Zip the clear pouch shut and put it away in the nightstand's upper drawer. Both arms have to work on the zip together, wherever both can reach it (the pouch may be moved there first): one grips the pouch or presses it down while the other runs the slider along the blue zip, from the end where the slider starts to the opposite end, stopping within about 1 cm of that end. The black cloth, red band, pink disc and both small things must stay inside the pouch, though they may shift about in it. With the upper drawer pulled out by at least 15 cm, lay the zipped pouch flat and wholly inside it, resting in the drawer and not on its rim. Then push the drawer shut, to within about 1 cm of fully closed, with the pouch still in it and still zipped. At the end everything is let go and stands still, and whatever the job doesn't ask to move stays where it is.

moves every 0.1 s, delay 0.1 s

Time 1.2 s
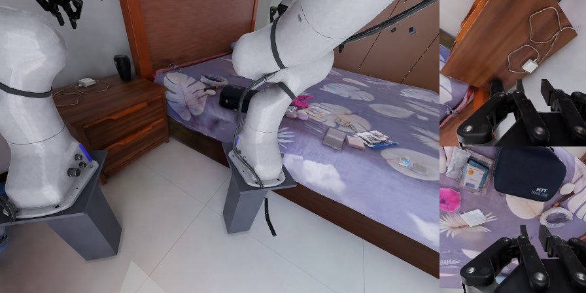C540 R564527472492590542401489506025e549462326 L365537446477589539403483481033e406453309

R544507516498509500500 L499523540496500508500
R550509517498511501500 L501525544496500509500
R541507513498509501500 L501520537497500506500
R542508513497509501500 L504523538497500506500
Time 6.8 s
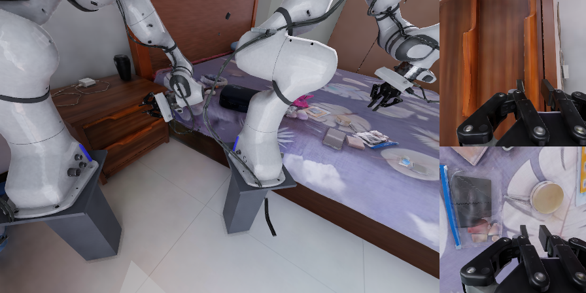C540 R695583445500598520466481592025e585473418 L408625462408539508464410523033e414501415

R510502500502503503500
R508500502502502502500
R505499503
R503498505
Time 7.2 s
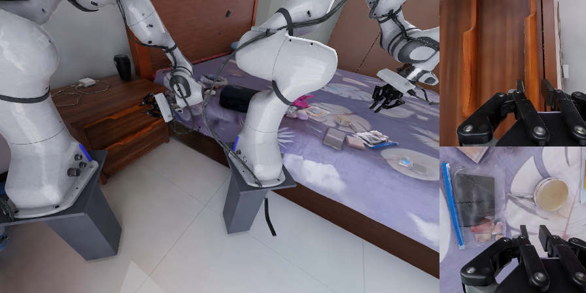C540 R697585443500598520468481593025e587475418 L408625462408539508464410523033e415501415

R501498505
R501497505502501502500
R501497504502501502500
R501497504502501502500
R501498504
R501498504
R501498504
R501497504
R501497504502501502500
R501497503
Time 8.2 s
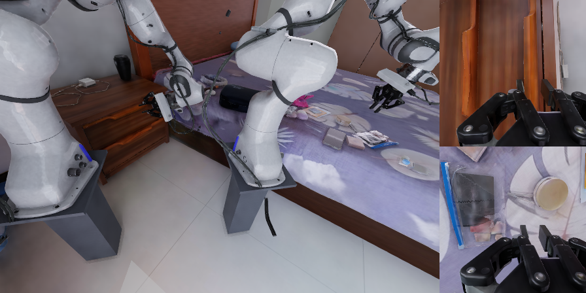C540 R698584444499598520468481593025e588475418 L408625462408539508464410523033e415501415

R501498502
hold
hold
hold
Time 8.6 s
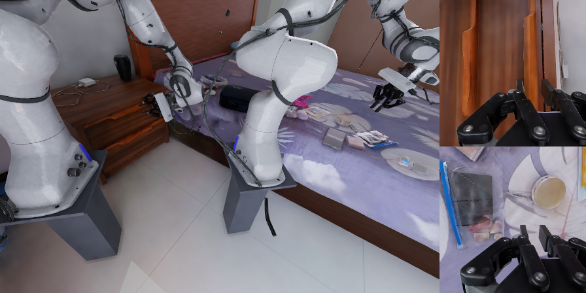C540 R698584444498598521469480593025e589475418 L408625462408539508464410523033e415501415

hold
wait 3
R511506491 L496501500
R522511483 L492502500
R529515478 L490502500
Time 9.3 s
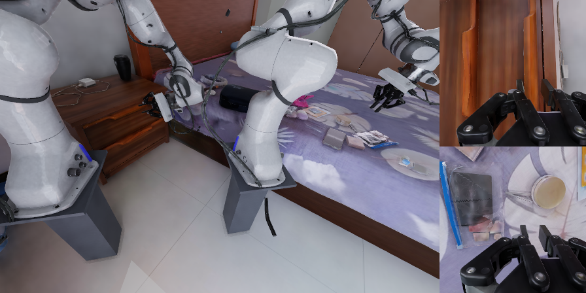C540 R699584444498598521469479593025e590476417 L408625462408539508464410523033e415501415

R534518474 L489502500
R537519474500497500500 L489503500
R535518478500496499500 L490503500
R537518479500496499500 L490503501
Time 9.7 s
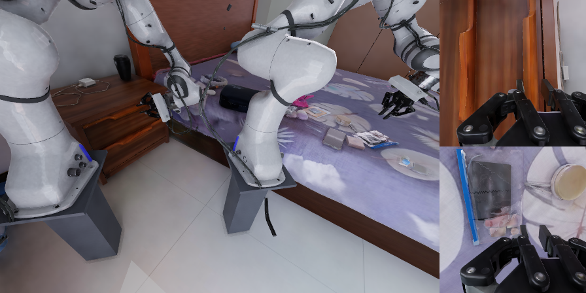C540 R709590434498598522471479593025e598483414 L405625462408538508465409523033e414501415

R538518479500496499500 L490504501
R536516480500497499500 L490504501
R537517479500497499500 L490504501
R536517480499496499500 L490504501
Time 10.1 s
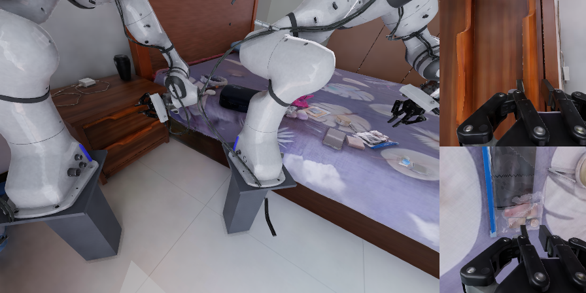C540 R718594428498598522471478593025e606490411 L402626462408538508465409524033e413500415

R534517482499496499500 L491504501
R527514488499496499500 L493504501
R521515493499496499500 L495503500
R516515497499497499500 L495503500
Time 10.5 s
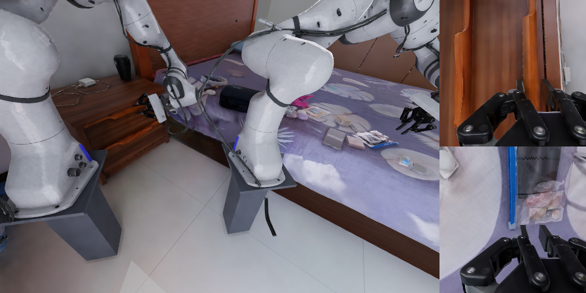C540 R727599421498598522470479593025e613500406 L400627462408538508465409524033e413500415

R512515499499497499500 L496503500
R510514499 L496503501
R508512499 L496503501
R508510499 L496503501
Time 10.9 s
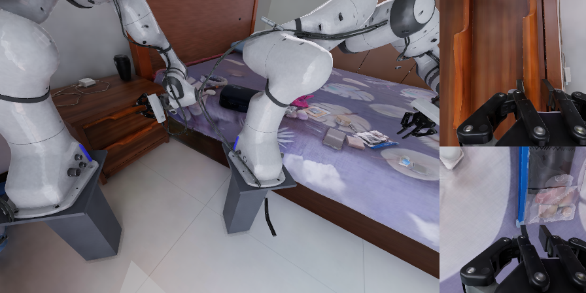C540 R729604420498598521469479593025e615505404 L400627462408538508465409524033e412500415

R507508499 L496503501
R507508499 L496503500
R506508500 L496503500
R505505501 L498502499
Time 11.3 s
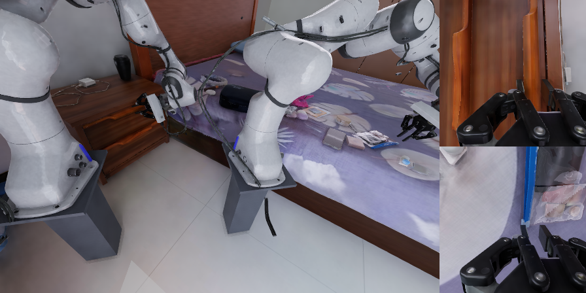C540 R731606419498598521469479593025e617508403 L398627462408538508465409523033e412500416

R503503502
R502501502
R501500503
R501500503
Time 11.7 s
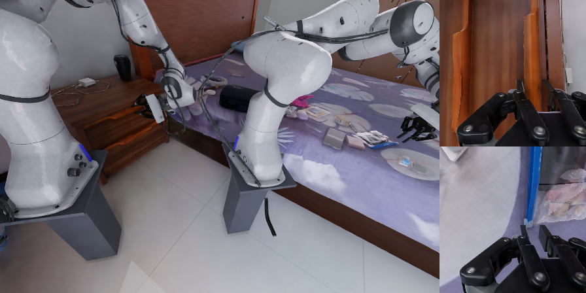C540 R732607419498598521469479593025e617510402 L398628462408538508464410523033e411500416

R501500502
hold
hold
hold
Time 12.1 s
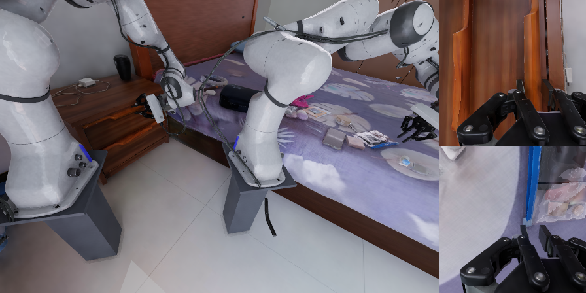C540 R732607419498598521468479593025e617510402 L398628462408539508464410523033e411500416

hold
hold
hold
hold
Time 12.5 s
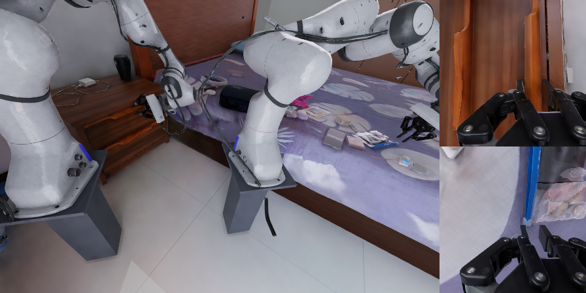C540 R732607419498598521468479592025e617510402 L398628462408539508463410523033e411500416

hold
R501505500 L500499500500500501466
R502510500 L500499501500500501466
R502509500 L500499501500500501470
R502511500 L499499501500500501479
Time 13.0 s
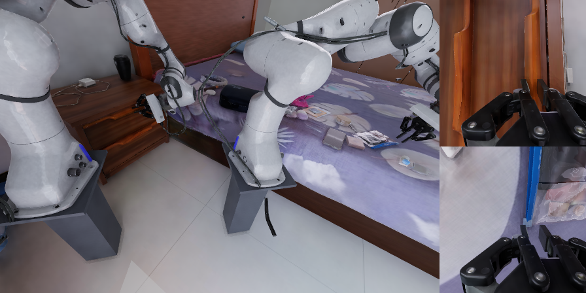C540 R732608419498598521468480592025e618511402 L398628462408539508464410523021e411500416

R503510501 L499498501500500501479
R503507502 L499498501500500501479
R503507502 L499498501
R503508502 L499498501
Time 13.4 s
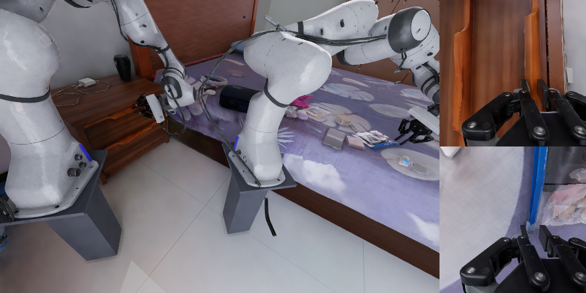C540 R732611419497598520467480592025e618513402 L398628462408539508464410523021e411500416

R503506502 L499498501
R503507502 L499498501
R503509502 L499498501
R502509502 L499498501
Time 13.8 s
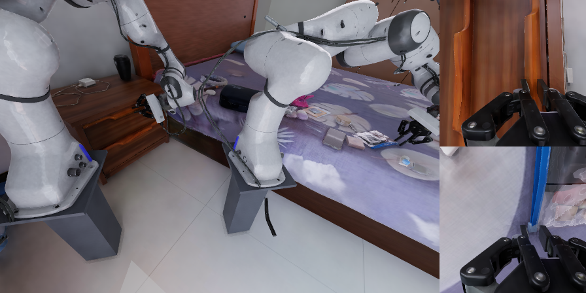C540 R732612419497598520467480592025e619514402 L398628462408539508464410523021e411500416

R502509502 L499498501
R502509503 L499498501
R502508503 L499498501
R501508503 L499498501
R501508503 L499498501
R501508503 L499498501
R501508503 L499498501
R501508503 L499498501
R501508503 L499498501
R501508503 L499498501
R501508503 L499498501
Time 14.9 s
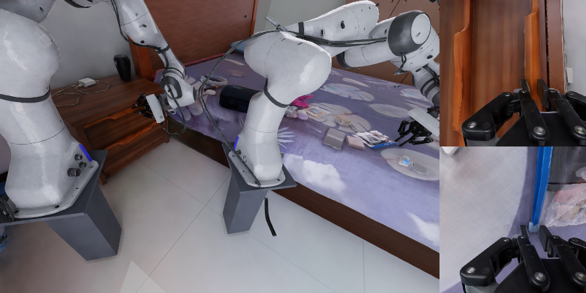C540 R732612419497598521467479592025e619515401 L398628462408539508464410523021e411500416

R501508503 L499498501
R501508503 L499498501
R501508503501500499475 L504499497
R501509503500500499475 L509500494
R501509503500500499478 L521500487
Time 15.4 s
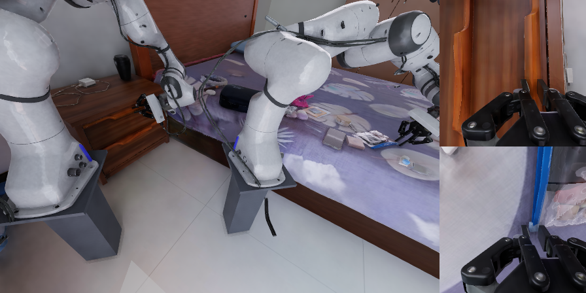C540 R732612419497598521468479592018e619515401 L398628462408539508464410523021e411500416

R501509500499499499487 L533500479
R501509500499500499487 L544500472
R500509500499500499487 L553500467
R500503500 L556500464
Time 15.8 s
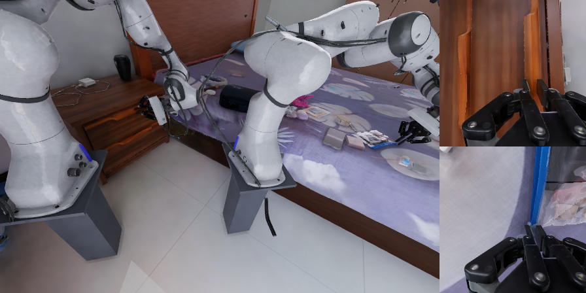C540 R732613419497598522467478592013e619515401 L405628458408537510466409523020e415502415

R500496500 L556500464
R498484500 L555500465
R495471501 L554500466500497498490
R488458503 L550500469500497498490
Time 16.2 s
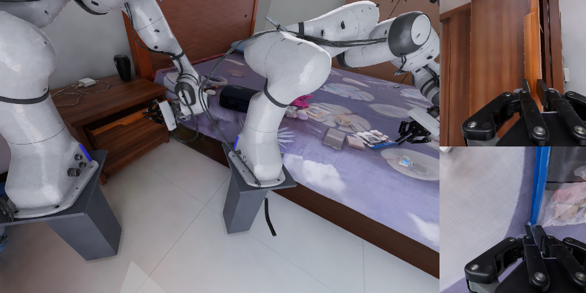C540 R733612420497598522467478592013e619514401 L417628451408537510466409523020e421503413

R480448504 L546500471500497498490
R473446502 L541500474500497498490
R461450501 L540500475500497498490
R452455501 L540500475500497498490
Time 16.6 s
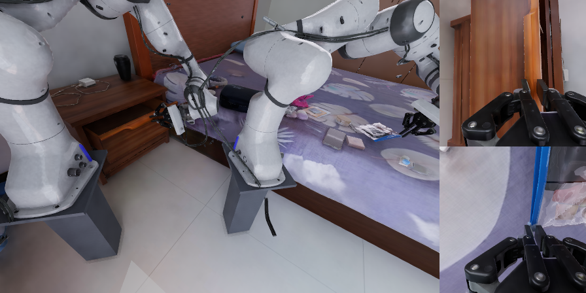C540 R732602423499597523467478592013e616507403 L427628444408537510466409523020e428504411

R448462500 L539500475500497498490
R444466501 L541500474500497498490
R441470501 L542499473500497498490
R441473501 L541499474500497498490
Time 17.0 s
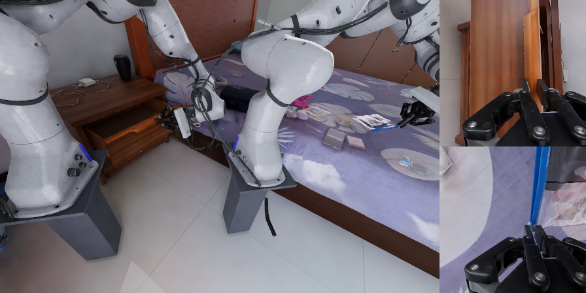C540 R722592426498598522467479592013e609493408 L435628439407537510467409523020e432506410

R442474500 L539499475500497498490
R445476499 L535499477500497498490
R451478497 L532499480499497498490
R457481495 L528499482499497498490
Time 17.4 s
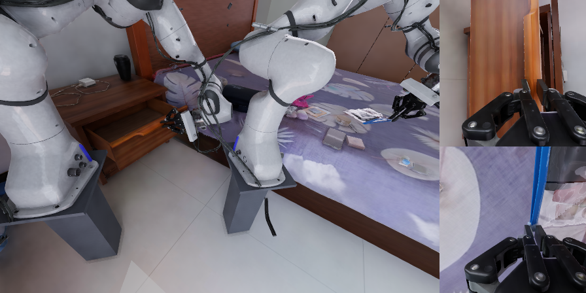C540 R710587430497598521467479592013e599481411 L443628434407536511467409523020e437508407

R463483494 L525499484499497498490
R469485493 L522499486499497498490
R476488492 L521499486499497498490
R482490491 L522499486500497497490
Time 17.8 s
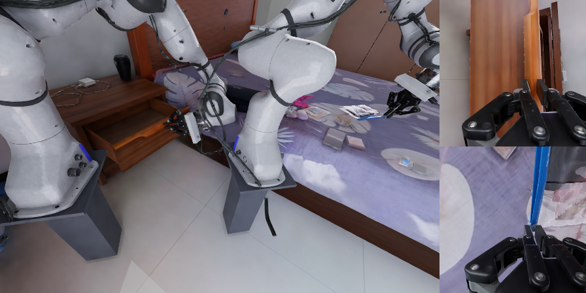C540 R704584430497598522467478592013e595476411 L446628432407536510467409523019e439509406

R486491491 L522499486500497497490
R488491491 L523499485500497497490
R489491491 L524499485500497497490
R489491492 L522499486499497497490
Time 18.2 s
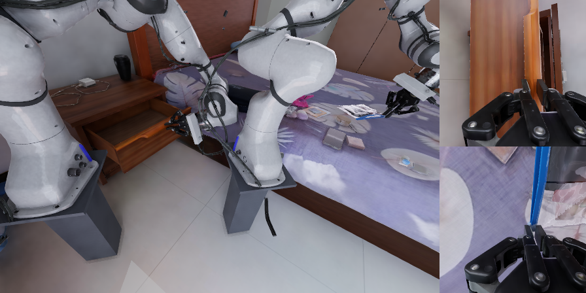C540 R702584430497597522467478592013e593474410 L448628431407536510467409523019e441510405

R489491492 L520499487499497497490
R489491492 L517499489499497497490
R489492493 L516499490499497497490
R490495494 L515499490499497497490
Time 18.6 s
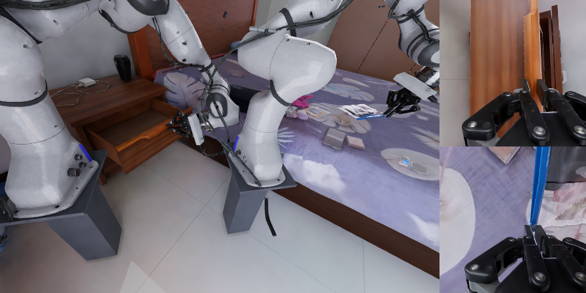C540 R702583430498598521466480592013e592473410 L450628430407536510467409523019e441510405

R492499495 L513499491500498498490
R496502497 L511499493
R499503499 L510499494
R502503500 L509499494
